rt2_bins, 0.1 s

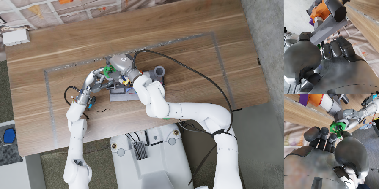R 604 107 329, 8 45 -89, -99 15 -1, 13, tips -44 -148 236, -43 -169 235, -11 -127 172, 11 -127 167, 23 -134 139. L 585 109 259, -14 -99 5, 99 -14 0, 37, tips -74 141 220, -75 192 222, -32 148 127, -13 151 125, 2 166 111. Camera 290 20 1384, 16 -3 -99, -21 -98 0

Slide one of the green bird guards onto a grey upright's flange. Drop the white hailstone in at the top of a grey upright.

0 126 128 128 128 128 128 255 128 128 128 128 128 128 128 128 128 128 128 128 128 128 128 128 128 128 128 128 128 176 128 128 128 128 128 128 128 128 128 128 128 128 128 128 128
